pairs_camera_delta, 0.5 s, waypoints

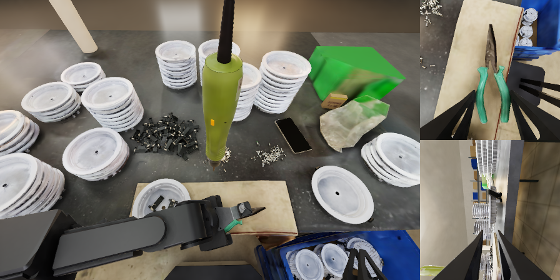R 394 302 411, 19 -83 53, -1 54 84, 25. L 34 221 427, 44 39 81, 25 82 -52, 62. Camera 539, 1 -54 -84

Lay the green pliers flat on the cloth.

R: position x=+0 y=+0 z=+0 grip=+1 | L: position x=+0 y=+6 z=+23 rotation rx=+0.2 ry=-0.2 rz=-0.6 grip=-41
